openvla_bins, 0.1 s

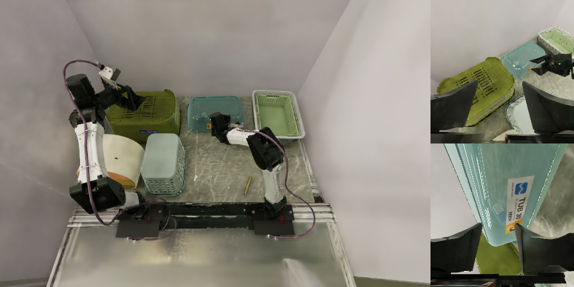R -5 -123 1106, 0 -42 91, 2 91 42, 64. L -328 -205 778, 53 -60 60, 84 47 -26, 90. Camera 949, 3 -52 -85

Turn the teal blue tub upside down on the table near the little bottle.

129 130 127 128 128 128 176 128 128 128 128 128 128 255
